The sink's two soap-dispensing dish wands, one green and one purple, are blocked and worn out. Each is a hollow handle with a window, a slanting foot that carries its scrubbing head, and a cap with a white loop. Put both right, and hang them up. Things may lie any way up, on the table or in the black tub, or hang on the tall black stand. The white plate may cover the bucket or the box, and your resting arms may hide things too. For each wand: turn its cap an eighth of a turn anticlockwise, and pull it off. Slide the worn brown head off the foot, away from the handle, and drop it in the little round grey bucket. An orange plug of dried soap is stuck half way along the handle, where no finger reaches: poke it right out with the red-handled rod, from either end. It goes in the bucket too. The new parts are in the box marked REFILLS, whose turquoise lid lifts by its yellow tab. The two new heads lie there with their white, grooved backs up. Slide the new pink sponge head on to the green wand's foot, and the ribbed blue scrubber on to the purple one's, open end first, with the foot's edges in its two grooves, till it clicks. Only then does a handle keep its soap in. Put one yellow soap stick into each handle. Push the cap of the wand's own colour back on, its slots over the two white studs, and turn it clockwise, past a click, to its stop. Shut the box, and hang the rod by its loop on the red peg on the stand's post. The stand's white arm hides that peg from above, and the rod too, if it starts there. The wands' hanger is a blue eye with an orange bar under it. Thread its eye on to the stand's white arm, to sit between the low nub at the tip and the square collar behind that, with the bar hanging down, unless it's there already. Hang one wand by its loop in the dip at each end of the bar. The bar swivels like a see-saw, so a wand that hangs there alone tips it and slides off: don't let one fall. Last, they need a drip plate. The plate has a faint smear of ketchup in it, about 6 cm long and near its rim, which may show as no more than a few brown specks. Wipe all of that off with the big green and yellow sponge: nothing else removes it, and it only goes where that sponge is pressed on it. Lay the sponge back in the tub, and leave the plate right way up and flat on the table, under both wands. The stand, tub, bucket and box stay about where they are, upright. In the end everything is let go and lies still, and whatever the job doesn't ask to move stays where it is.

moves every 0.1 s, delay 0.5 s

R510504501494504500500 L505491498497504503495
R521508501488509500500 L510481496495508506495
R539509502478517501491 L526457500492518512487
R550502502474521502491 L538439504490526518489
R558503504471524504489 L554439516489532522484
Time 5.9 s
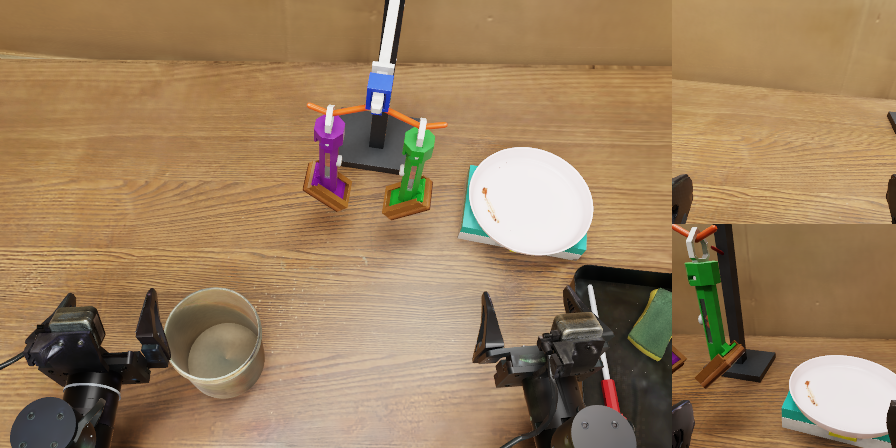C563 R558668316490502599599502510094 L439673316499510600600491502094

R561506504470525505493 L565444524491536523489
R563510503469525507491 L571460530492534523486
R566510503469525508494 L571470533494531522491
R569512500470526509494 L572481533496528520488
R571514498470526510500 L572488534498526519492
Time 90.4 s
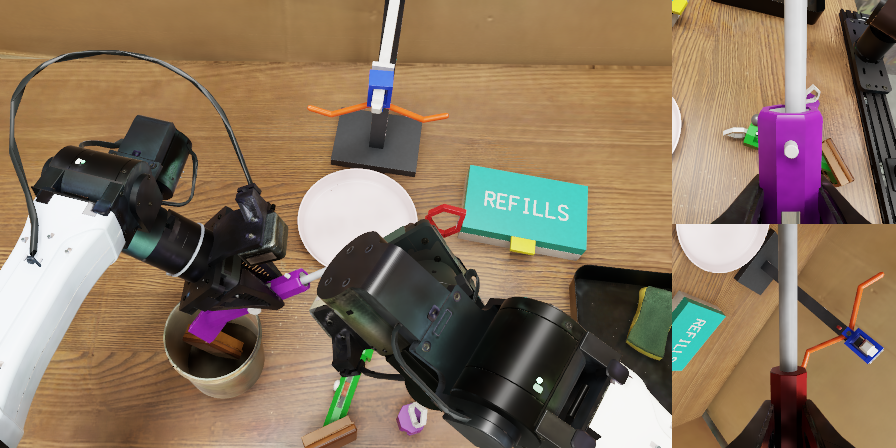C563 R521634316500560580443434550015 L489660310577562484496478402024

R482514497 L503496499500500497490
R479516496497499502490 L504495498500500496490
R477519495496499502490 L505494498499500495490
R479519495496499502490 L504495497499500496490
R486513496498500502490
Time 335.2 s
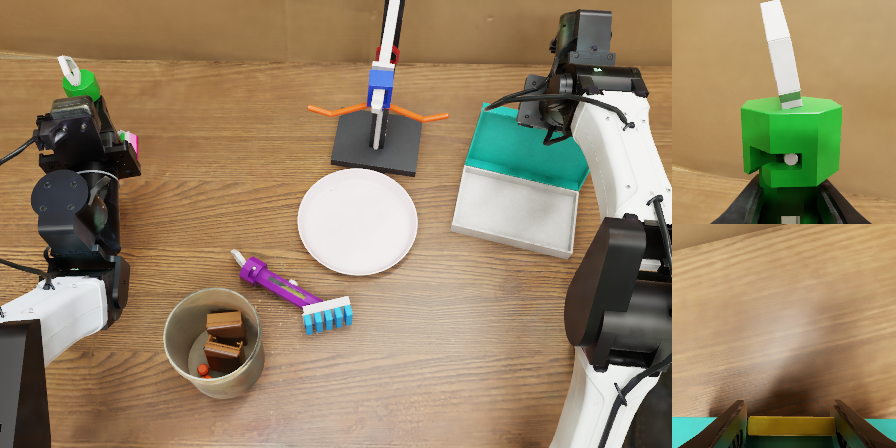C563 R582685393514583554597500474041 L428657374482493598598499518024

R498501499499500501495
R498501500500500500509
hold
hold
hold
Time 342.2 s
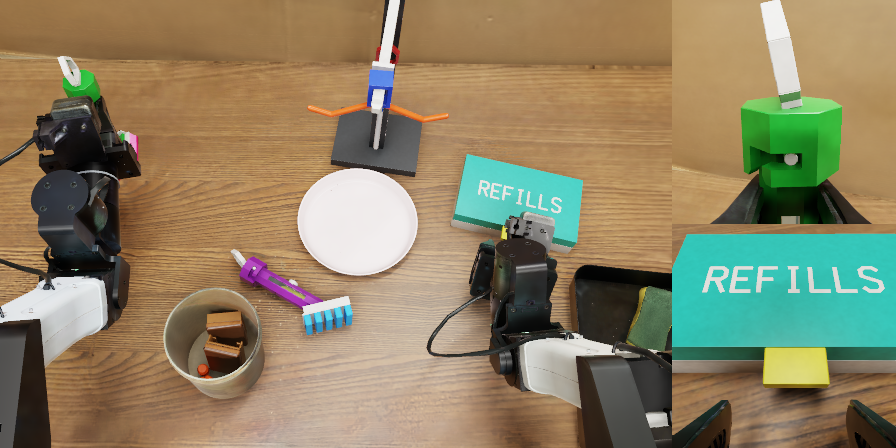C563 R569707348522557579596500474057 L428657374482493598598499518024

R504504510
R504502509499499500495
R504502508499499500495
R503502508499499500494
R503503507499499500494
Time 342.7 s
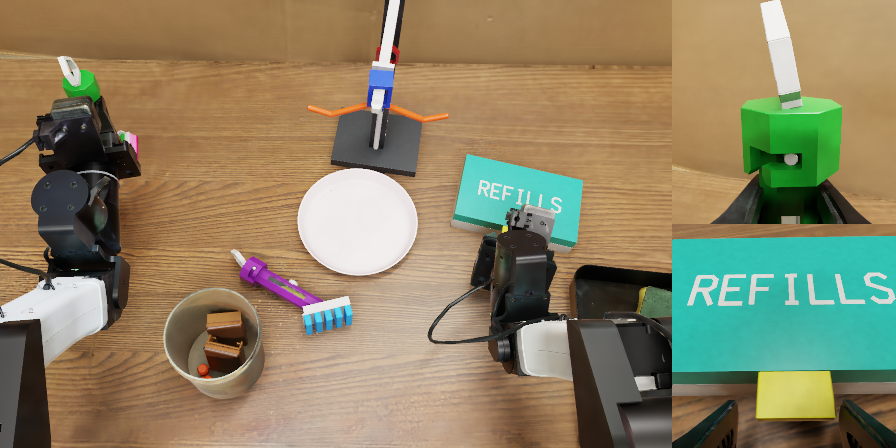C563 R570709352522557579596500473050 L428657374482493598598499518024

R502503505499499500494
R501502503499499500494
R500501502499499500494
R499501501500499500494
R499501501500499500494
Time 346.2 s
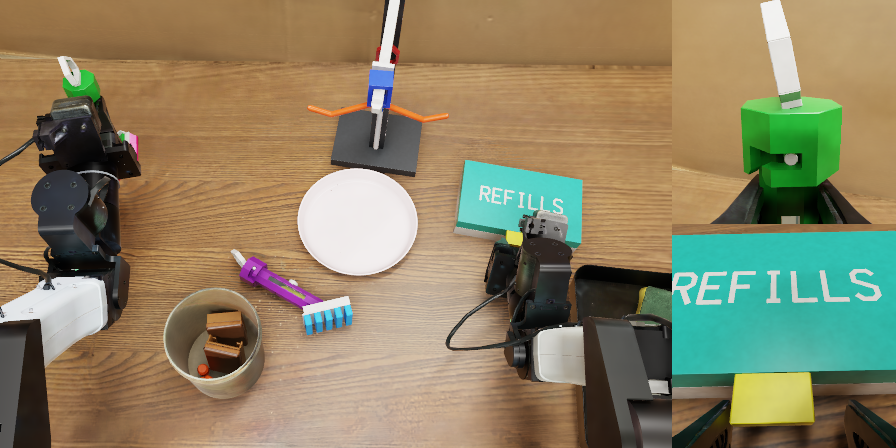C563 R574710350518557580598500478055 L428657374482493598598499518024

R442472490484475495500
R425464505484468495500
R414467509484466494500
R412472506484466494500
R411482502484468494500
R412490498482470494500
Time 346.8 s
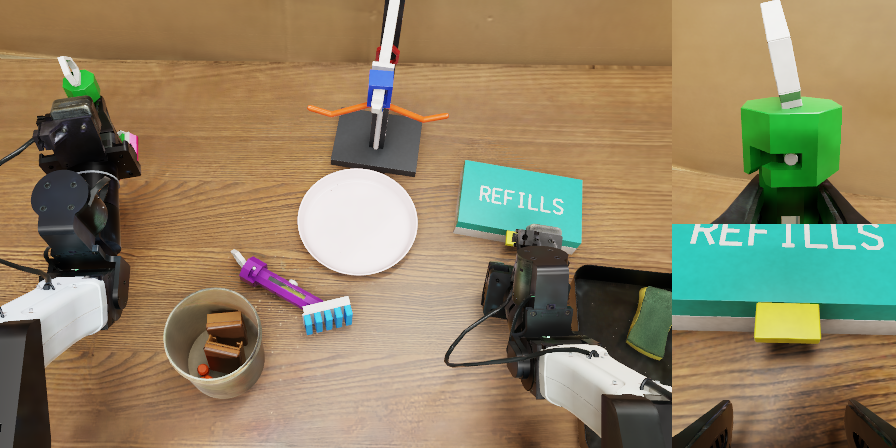C563 R568708339514570570599495485055 L428657374482493598598499518024

R411494497482471493500
R411496497482471493500
R410500497482470493500
R409504497481470493500
R412508499480469493500
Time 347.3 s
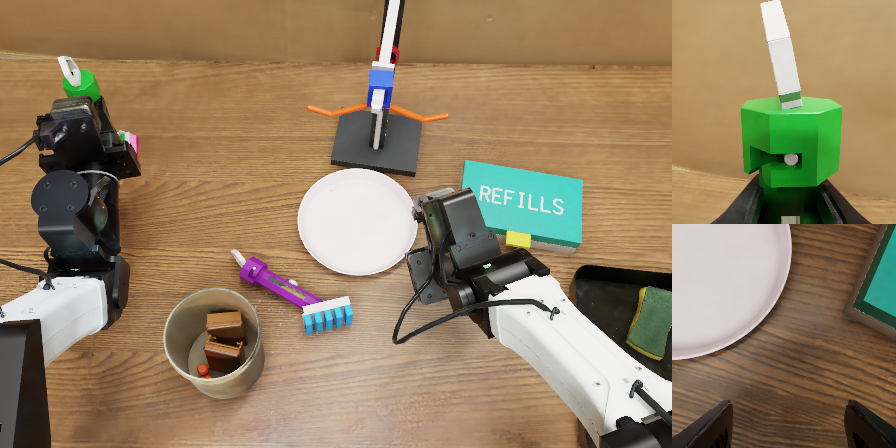C563 R536697337497588547595488529055 L428657374482493598598499518024

R416512499480469493500
R432514501484474495500
R446516501488478497500
R466513500493485500500
R479512501497491503500
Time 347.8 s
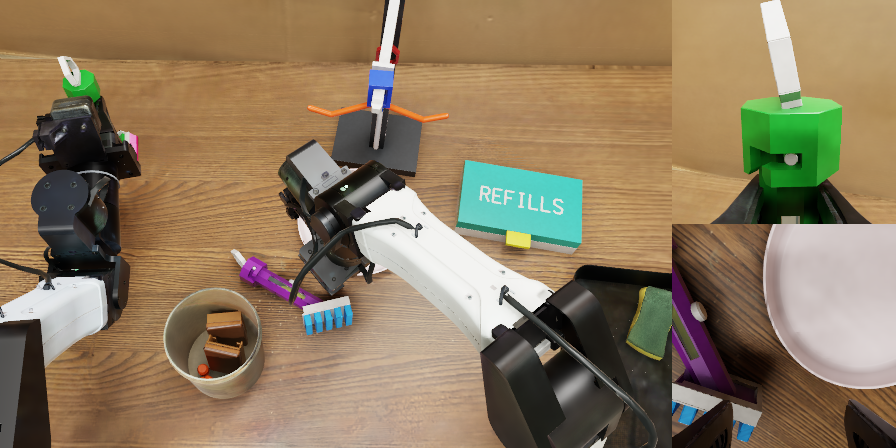C563 R503695335499598517576490564055 L428657374482493598598499518024

R488509497497494502500
R491508496497496502500
R491509497497496502500
R492512496496497501500
R493511496497497500500
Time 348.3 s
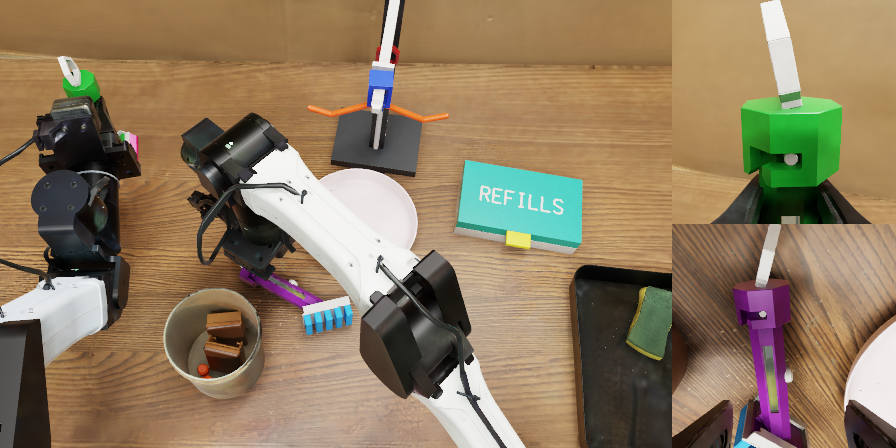C563 R483697337505600500556497583055 L428657374482493598598499518024

R495509496
R497503497
R499500498
hold
hold
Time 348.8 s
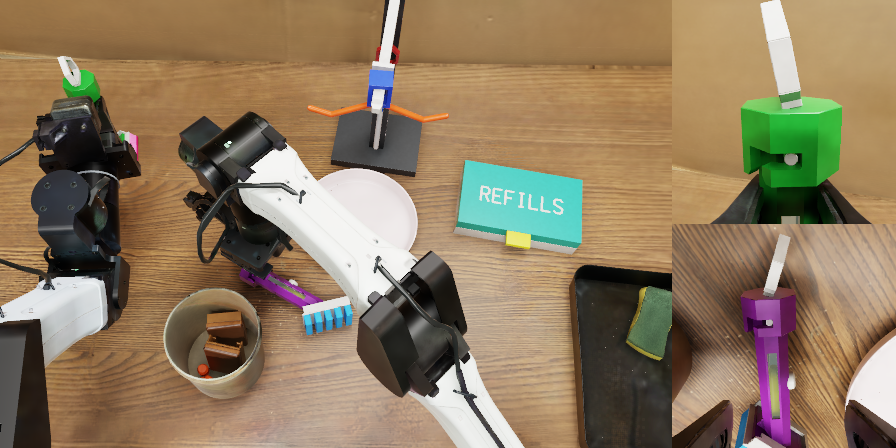C563 R482697337504600499554499584055 L428657374482493598598499518024

hold
R502506500499501501500
R503513500
R504516499499500503500
R503510499500500504500
R503502500501500505500
R501497502502501506500
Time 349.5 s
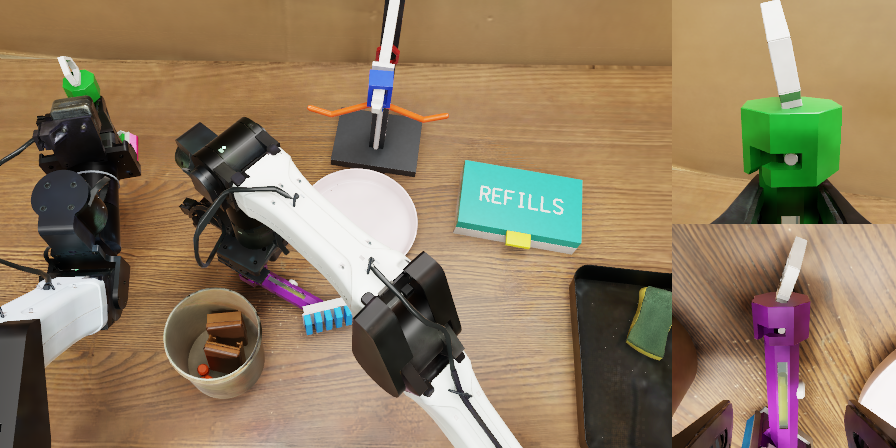C563 R481700336504600497552500585055 L428657374482493598598499518024

R501495503503501505500
R501495503503501504500
R501491504503501504500
R501489505503501504500
R500488505503501504500
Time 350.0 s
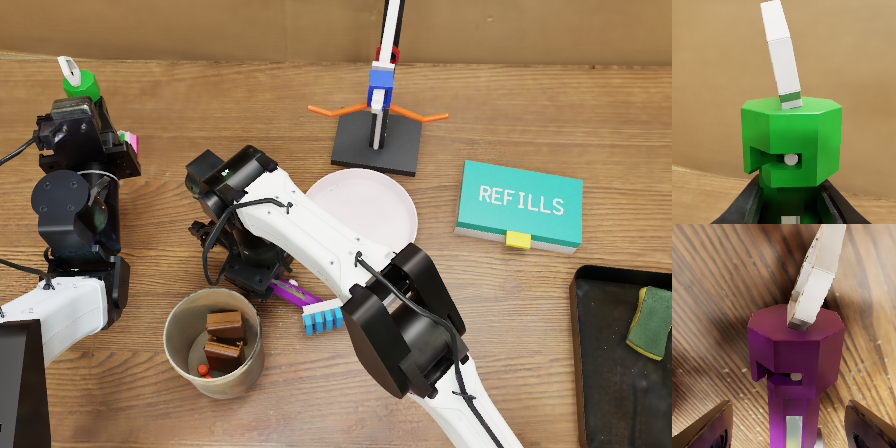C563 R481712333504600493551504586055 L428657374482493598598499518024

R499489505503501504500
R500491505503501503500
R500494505502501503500
R501495505502501503500
R501495505502501502500
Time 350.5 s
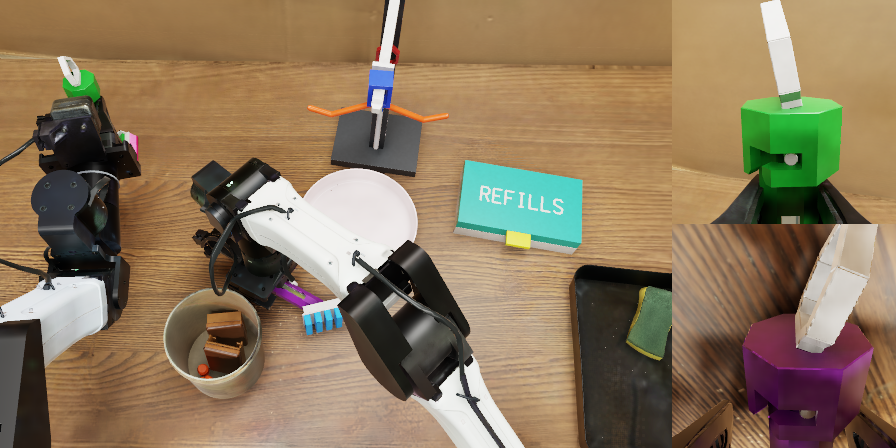C563 R481717332503600493551504586055 L428657374482493598598499518024

R502495504
R502495504
R502495504
R502495504
R502495504
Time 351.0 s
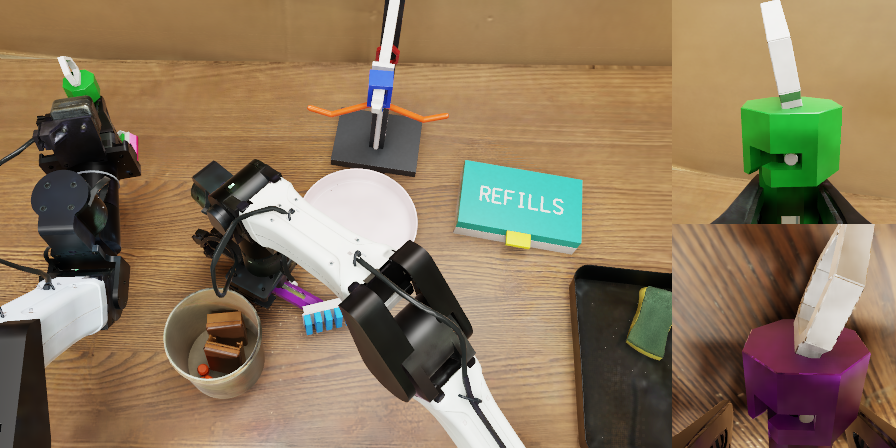C563 R481717333501600494551504586055 L428657374482493598598499518024

R501495503501501502460
R501495503501501501460
R502495502500501501464
R501495502500501501476
R501495502500501501476
R501495502501500501476
R501495502
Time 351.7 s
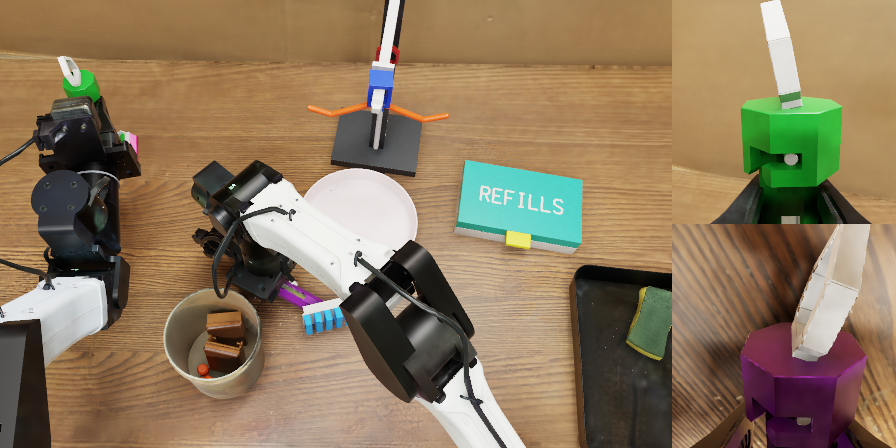C563 R481717333501600495551504586030 L428657374482493598598499518024

R500495501
R499496502
R499498501
hold
hold
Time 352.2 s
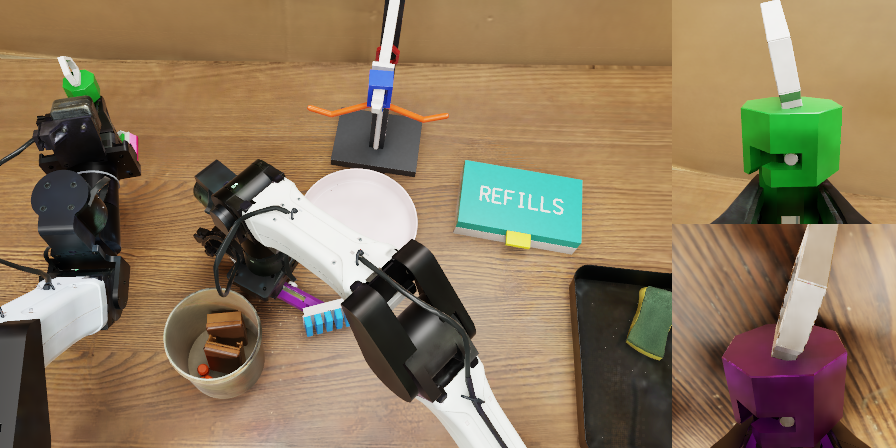C563 R481717333500600495552504586024 L428657374482493598598499518024

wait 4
R500490500
R500480500
R500461501501501501490
R497445504503501503490
R505443501514509513490
R515450495522516521490
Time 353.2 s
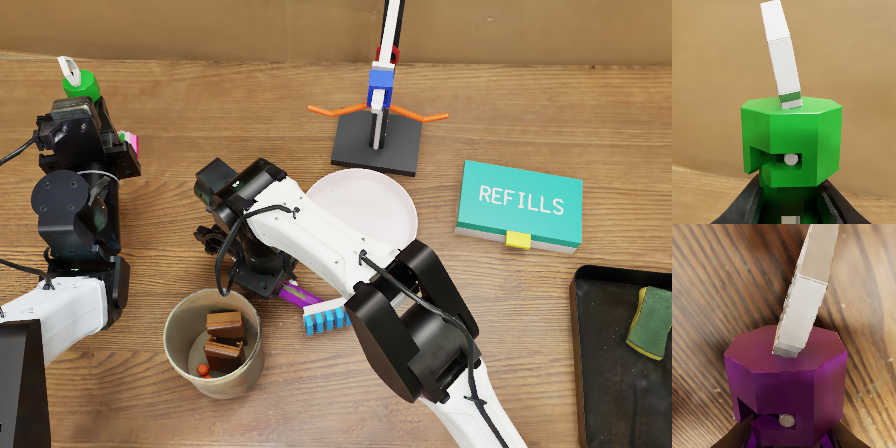C563 R481716333499600496551504586024 L428657374482493598598499518024

R533461485524523523490
R542474483522526522490
R547486492521528521490
R550491500521528520490
R554488512523529520490 L512500499500503500490
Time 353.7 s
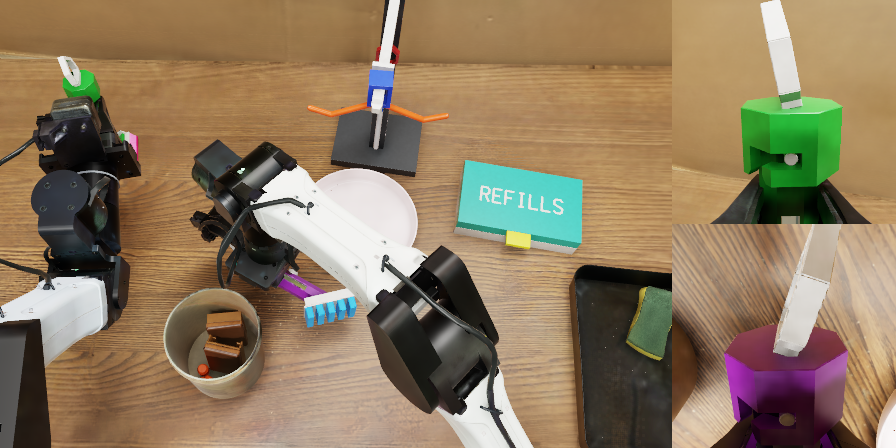C563 R482701333491600504553501585024 L428657374482493598598499518024

R556484518525528520490 L524501499500506500490
R560481525526527519490 L544502497499510500490
R563481527526526518490 L562502495500514500490
R566480531524523516490 L573500491500516500490
R566480531523521514490 L576498488501517500490
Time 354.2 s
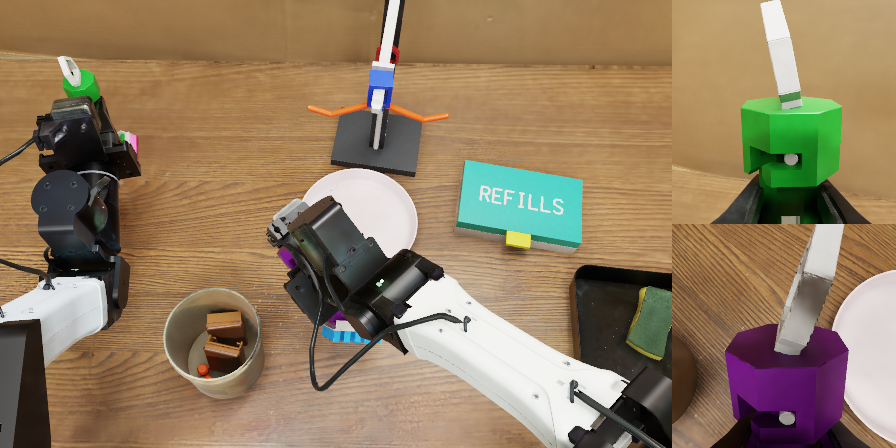C563 R496687329463579549576496565024 L428657374482493598598499518024

R563478535521517512490 L577496486501517500490
R557480536519513509490 L576494484502516500490
R547484542514508506490 L572494483502515500490
R537494546509504504490 L569496482502514500490
R509500540504500502490 L555498487501509500490
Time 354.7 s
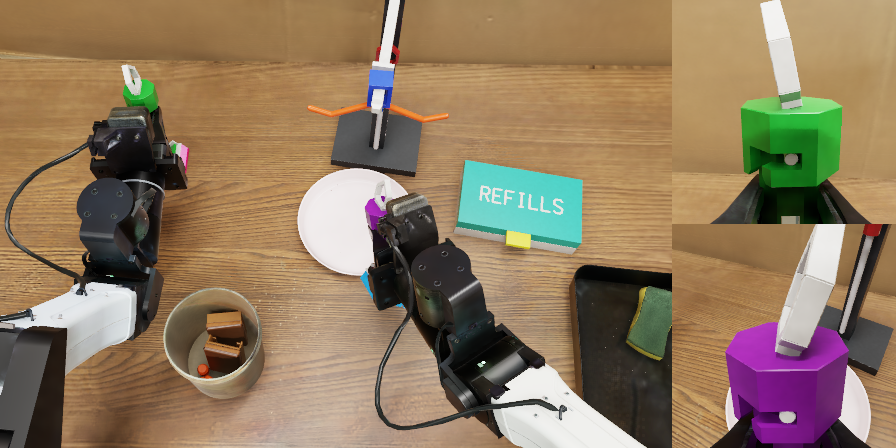C563 R520672341467533588594500535024 L448660372498496600600500502024

R484495533503497502490 L544500492501505500490
R472497522501496502490 L532500498
R469500515500497501490 L526495501
R477501511 L516491502
R488501510 L509490502
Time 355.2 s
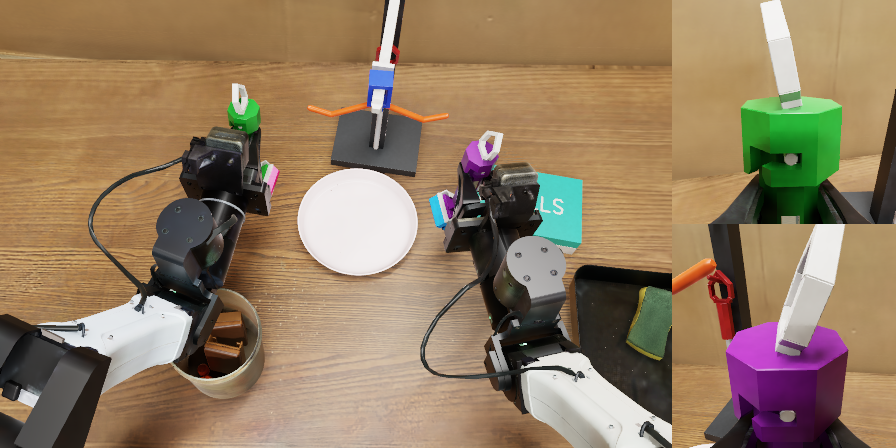C563 R546661356486502599599505514024 L480660365522495597597499478024

R494501510 L504490503
R494501510 L505491503
R494501510 L506491502
R493501510 L506491502
R495501507 L505492501
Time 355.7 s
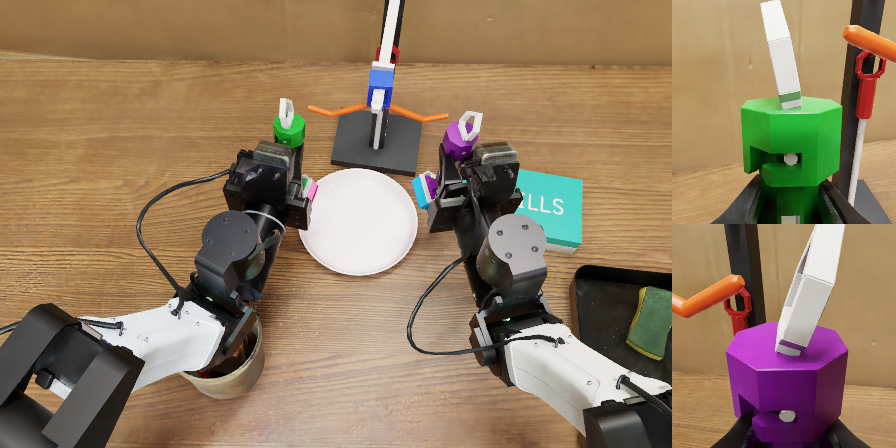C563 R539660361481500598598505519024 L490663363526497597597500474024

R497500504 L503496501
R499499502
hold
hold
hold
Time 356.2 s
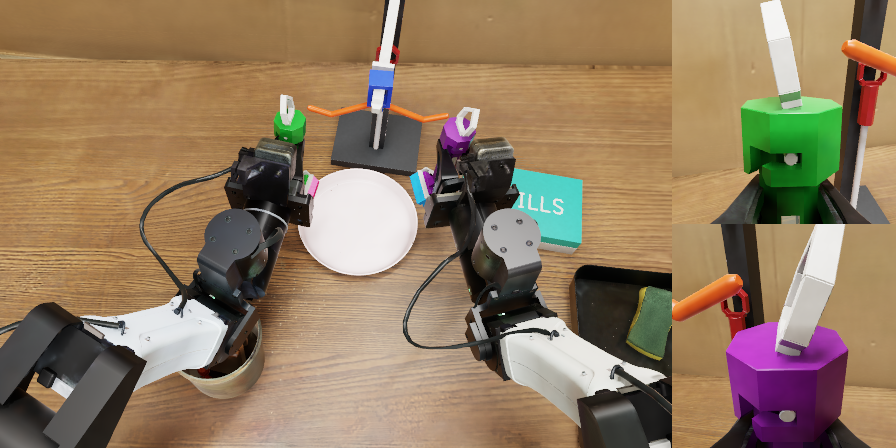C563 R539660363482501598598505518024 L491661363525495597597500475024

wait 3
R497499500500500497490 L502500500
R495498500499499494490 L505500500499499499490
R493499501499499494490 L506500500499498498490
R492500500500500494490 L506501501499497497490
R491499499500500496490 L504504501499496497490
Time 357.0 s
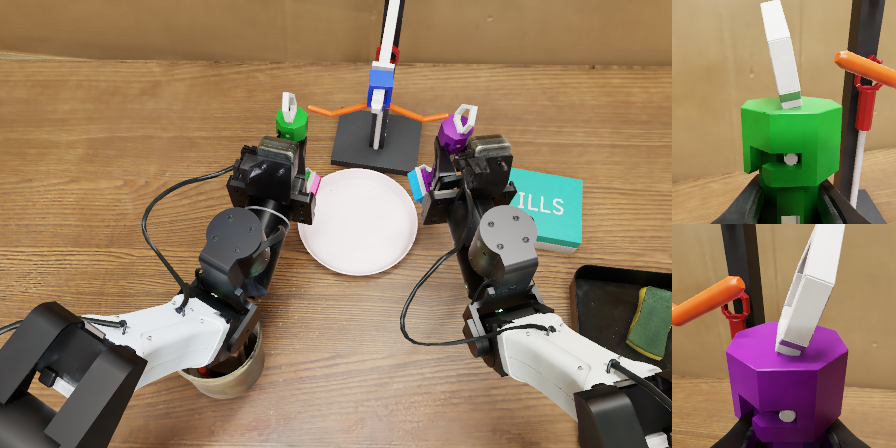C563 R538660363483500598598506517024 L492661363525494597597500475024

R491502500500501497490 L504504501499496497490
R492505501499501497490 L504502500499497497490
R493507501499501497490 L505500500499498497490
R496504501 L503500500499498498490
L504502501
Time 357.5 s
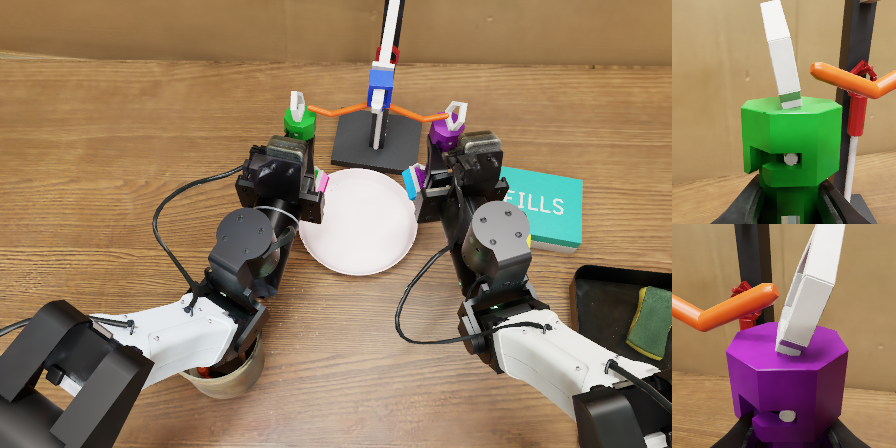C563 R535659364481501598598503519024 L494660363524494597597499476024

L505504500
L504505500
L505505500
L505505500
L505504500
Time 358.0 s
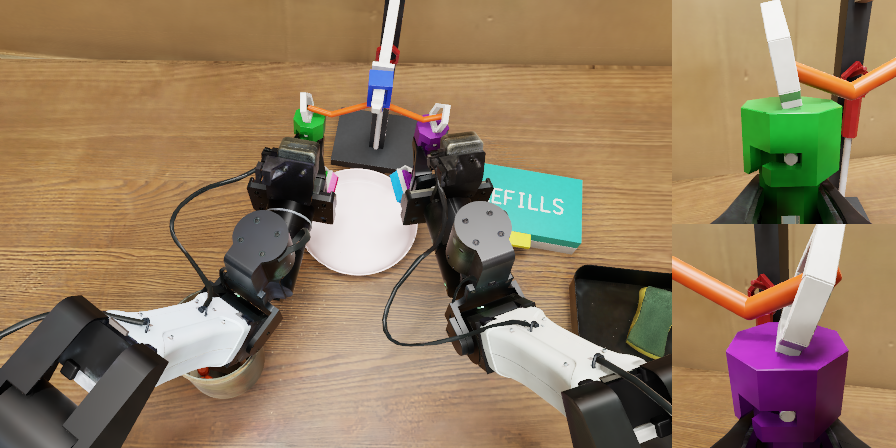C563 R531661364481502598598502519024 L497660363521493597598498478024

L502503500
hold
hold
hold
hold
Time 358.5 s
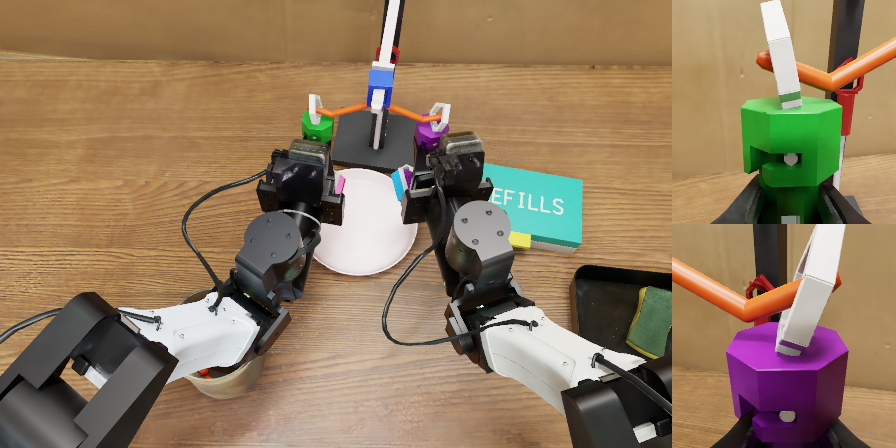C563 R532661364482502598598501518024 L500661363521494598598498479024

R498501500 L502502500
R495503500500500501490 L505503500500499500490
R493504500500499502490 L507505499500499501490
R492505500 L507505499500499502490
R493504500 L505504499
R492504500500499502490 L504503499
R494503500 L504503499
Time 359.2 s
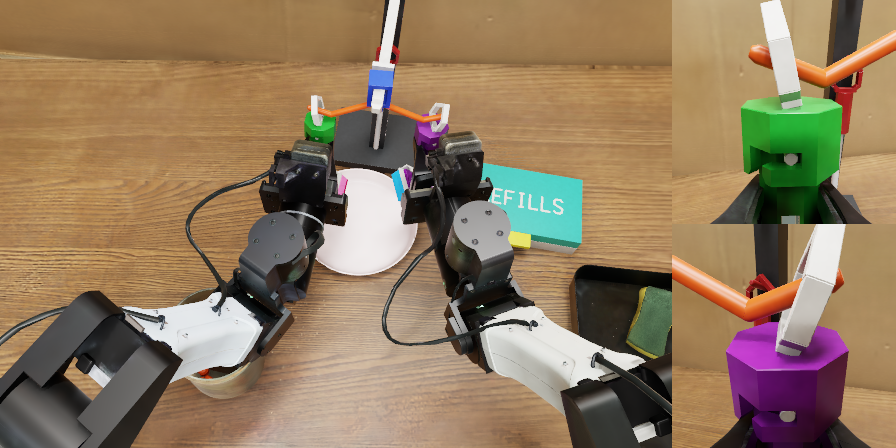C563 R531661364482502598598500518024 L500661363520494598598498480024

R495504500 L504504499
R495504500 L502502499
R495505499 L501501499
R497503500
R499502500
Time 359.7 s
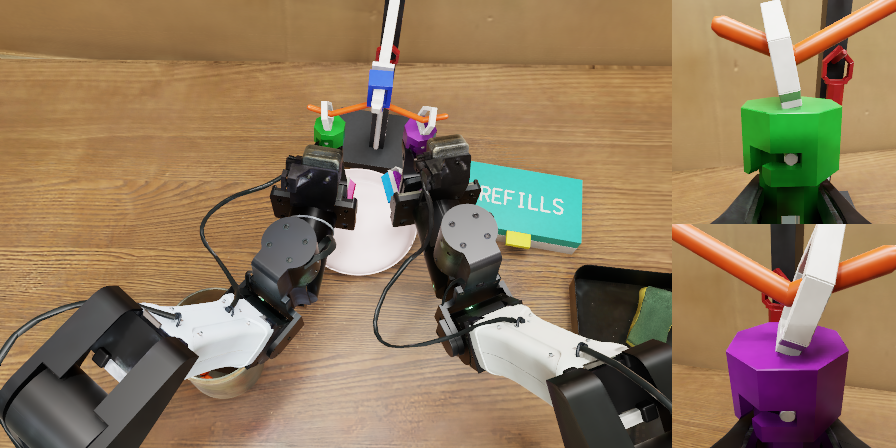C563 R528663364480502598598500520024 L503663363520495598598498480024

R501501500
hold
hold
hold
hold
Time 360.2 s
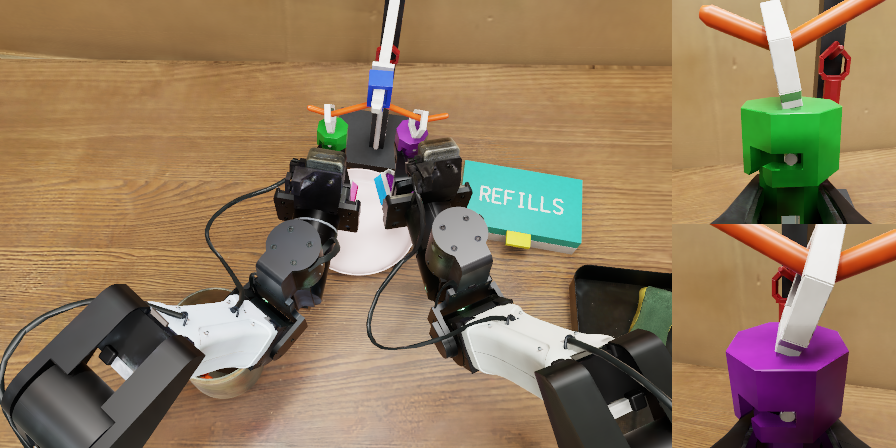C563 R526664364480501598598500520024 L504664362519495598598498480024

hold
hold
hold
R500501500499500500514 L500501500500500501514
R500501500499499500506 L500501500500500501507
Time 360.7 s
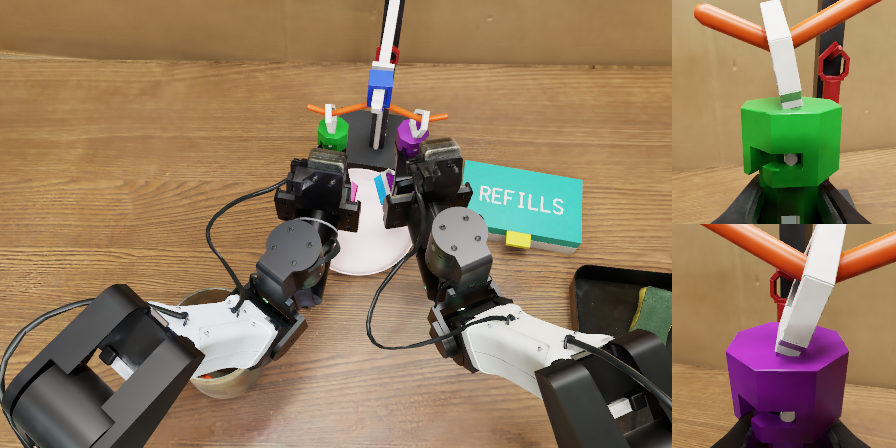C563 R526664364480501598598501520024 L504664362519494598598499481024

L500501500500500501505
hold
hold
hold
hold
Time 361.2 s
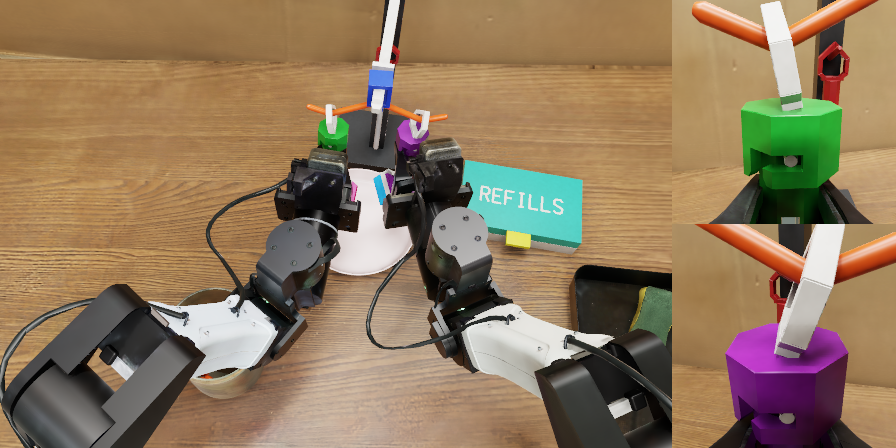C563 R526664364480501598598502520029 L504664362519494598598500481029

hold
hold
hold
hold
R500499499501500500516 L500501500499500500515
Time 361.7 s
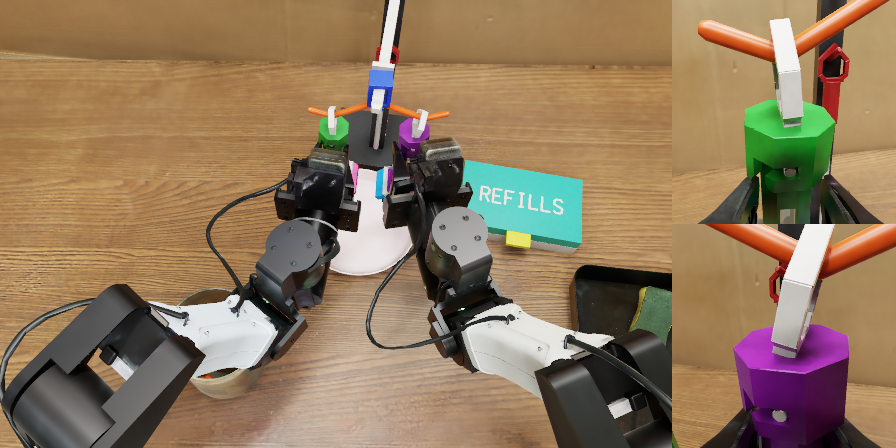C563 R526664364480502598598502520030 L504664362519494598598500481031

R500498499501500500516 L500501500499500500515
R500499499501500500508 L500501500499500500507
hold
hold
hold
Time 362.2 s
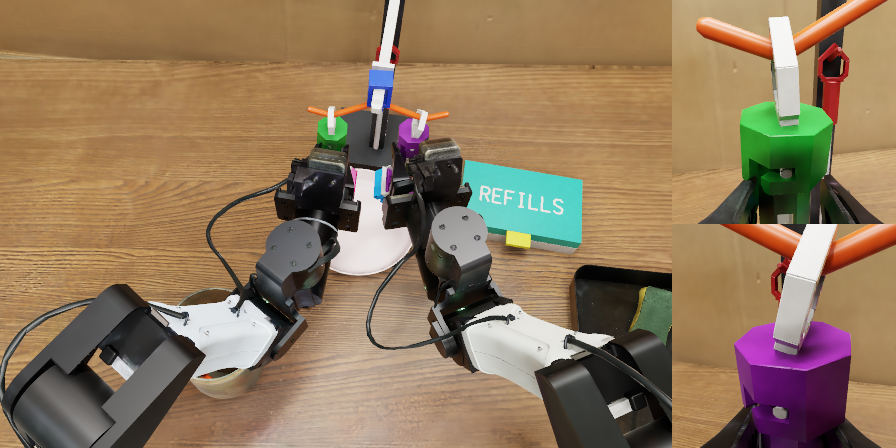C563 R526664364479502598598502521034 L504664362519494598598500481034

hold
L500498500
R502502493 L499498493
R504502487 L497498487
R507503479 L496498479
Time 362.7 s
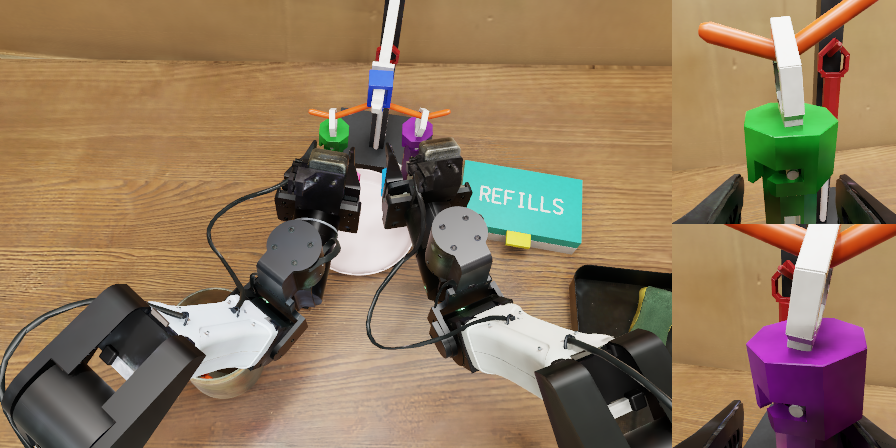C563 R526664364479502598598502521045 L504664362519495598598501481045

R507503474 L492498474
R507503471 L490496471
R505504470 L489497470
R506504471499501500520 L488498470501498499521
R506505474498502500520 L489499473501498499521
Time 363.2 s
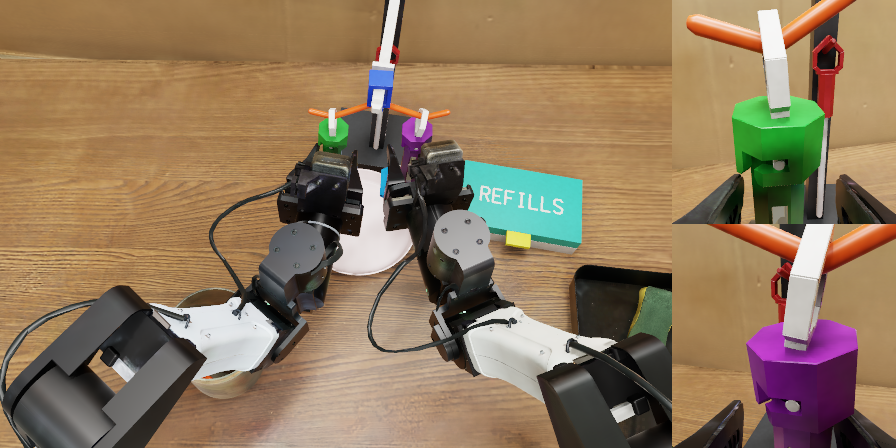C563 R526664363479501598598502521045 L505665361520496598598501480045

R506508478498502499510 L489500478500498500509
R506509482497502499500 L490500482
R505511487497502499500 L491500486
R504510488497502499500 L491501488
R504510488497501499500 L491501488
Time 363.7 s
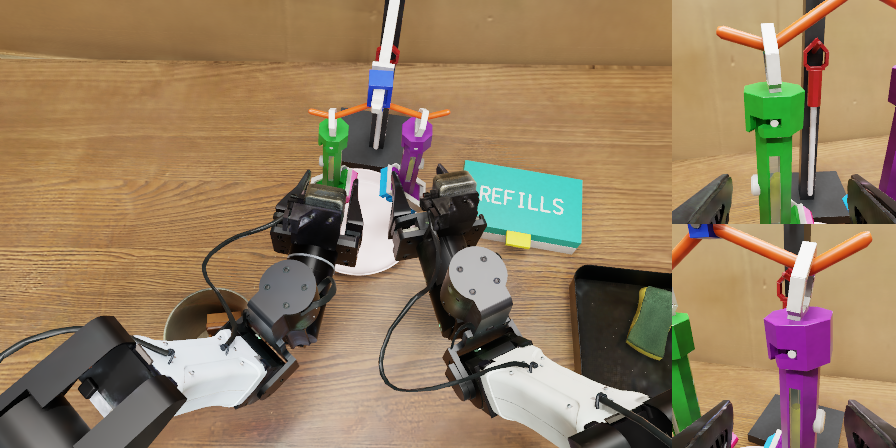C563 R528662352478499598597503522060 L503664350521495598598500479061

R504510488497501499500 L492500487
R504510488497501499500 L493499487
R503511488497501499500 L492500487
R503511490497501499500 L492500490
R503511494497502499500 L493500493
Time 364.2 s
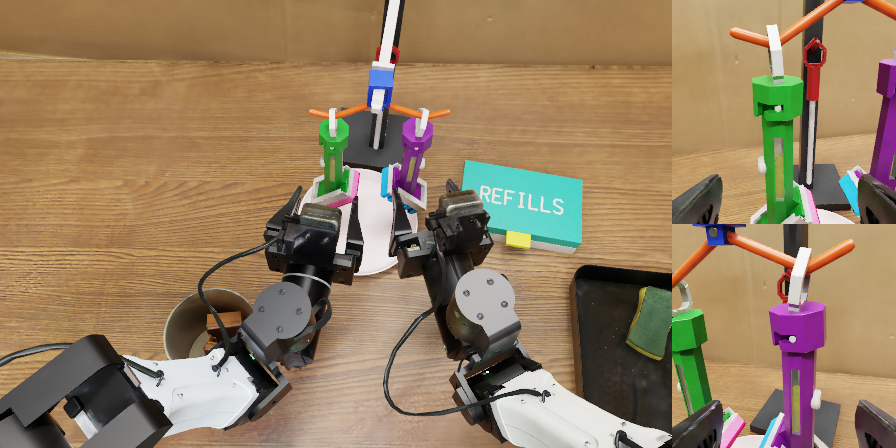C563 R529662346478499598598502522065 L502664345520495598598500480066

R502512496496502499500 L493500495
R502512496496501499500 L493501496
R502511496497501499500 L494501496
R502510496497501499500 L494500496
R501509497497501499500 L495500497
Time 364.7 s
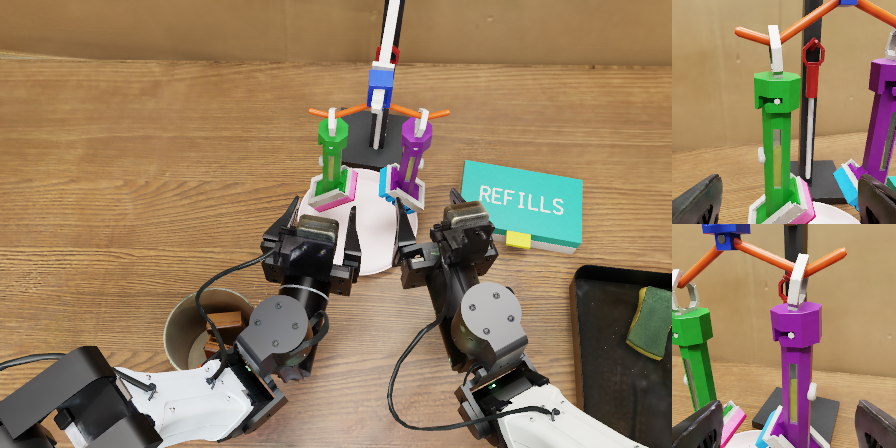C563 R530661343478498598598503522065 L501664341520495598598500480066

R501505498 L497499498
hold
hold
hold
hold
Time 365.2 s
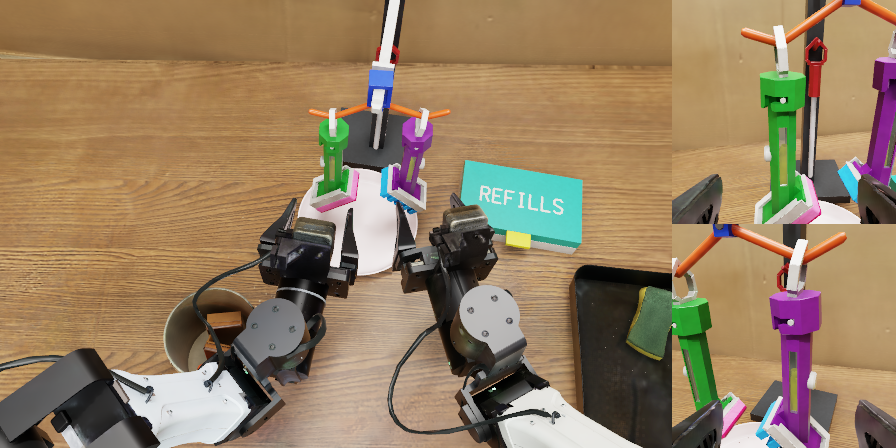C563 R530663342479501598598502521065 L500664341520495598598500480066

hold
hold
hold
hold
hold
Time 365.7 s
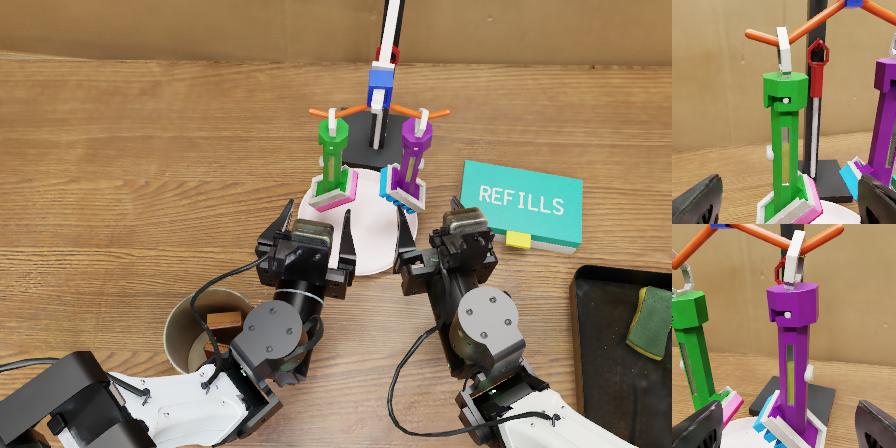C563 R531664342480502598598502520065 L500664340519495598598500481066

hold
hold
hold
hold
hold
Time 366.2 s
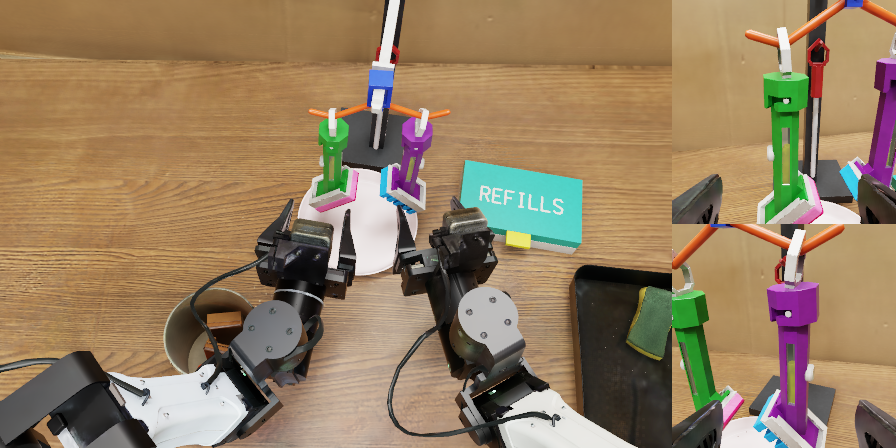C563 R531664342480502598598502520065 L500664340519495598598500481066

hold
hold
hold
hold
hold
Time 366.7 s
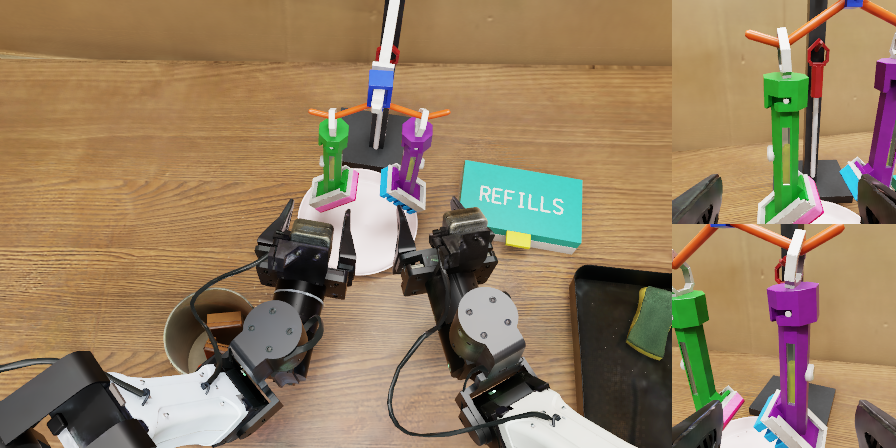C563 R531664342480502598598502520065 L500664340519495598598500481066

done
